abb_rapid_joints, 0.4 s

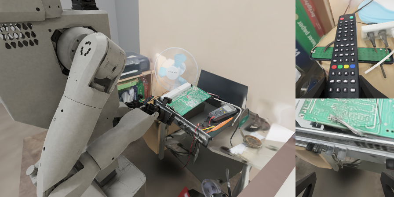R joints 40 -4 -4 137 -7 -47 0, 353 -248 80, 78 0 -63, -2 -100 -2, 89. L joints -11 0 -12 -87 -2 13 -25, 551 150 -115, 89 21 -42, 14 -97 -18, 44. Camera -240 -600 638, 64 55 -54, 65 -76 0
T_ROB_R: MoveAbsJ [39.6,-3.5,-3.7,137.5,-6.7,-46.6,-0.4], vmax, fine, tool0;
T_ROB_R: g_MoveTo 88.8;
T_ROB_L: MoveAbsJ [-11.5,0.0,-12.3,-86.7,-2.2,12.7,-24.7], vmax, fine, tool0;
T_ROB_L: g_MoveTo 44.4;

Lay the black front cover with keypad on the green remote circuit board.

T_ROB_R: MoveAbsJ [39.7,-3.5,-3.6,137.3,-6.6,-46.3,-0.5], vmax, fine, tool0;
T_ROB_L: MoveAbsJ [-9.6,1.7,-13.3,-83.1,-0.5,9.9,-25.4], vmax, fine, tool0;
T_ROB_L: g_MoveTo 0.0;
